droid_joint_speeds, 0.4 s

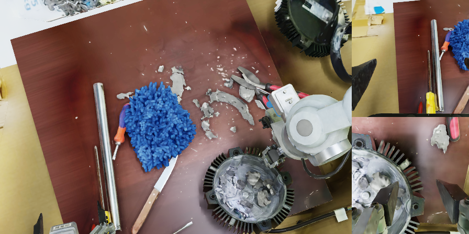R joints 5 41 -97 107 127 -9 46, 272 -212 76, 4 0 -100, 8 -100 0, 48. L joints 114 -74 -30 -123 -10 14 -2, 308 213 209, 82 -12 -57, -15 -99 -1, 101. Camera 121 82 1194, 27 -11 -96, -37 -93 0

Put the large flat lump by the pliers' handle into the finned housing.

[-0.20, -0.08, 0.36, -0.28, 0.49, 0.25, 0.06, 0.52, 0.00, 0.00, 0.00, 0.00, 0.00, 0.00, 0.00, 0.00]
